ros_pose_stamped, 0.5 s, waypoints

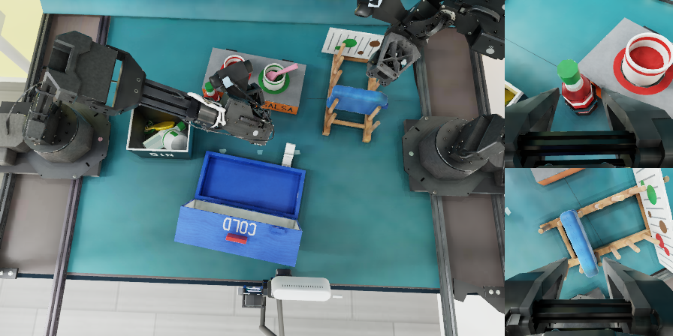R 132 -239 205, 13 22 -97, 87 -50 0, 39. L 105 100 86, 65 52 -55, 55 -83 -12, 45. Camera -277 6 836, 27 0 -96, 4 -100 1
right_pose: {position: {x: 0.1316, y: -0.2391, z: 0.2051}, orientation: {x: -0.859, y: -0.495, z: -0.111, w: 0.064}}
right_gripper: {position: 0.0390}
left_pose: {position: {x: 0.1053, y: 0.0997, z: 0.0858}, orientation: {x: -0.852, y: -0.228, z: -0.433, w: 0.187}}
left_gripper: {position: 0.0451}

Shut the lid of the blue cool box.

right_pose: {position: {x: 0.1313, y: -0.2389, z: 0.2051}, orientation: {x: -0.859, y: -0.496, z: -0.111, w: 0.063}}
right_gripper: {position: 0.0396}
left_pose: {position: {x: 0.0353, y: 0.0839, z: 0.1635}, orientation: {x: -0.901, y: -0.178, z: -0.368, w: 0.143}}
left_gripper: {position: 0.0448}
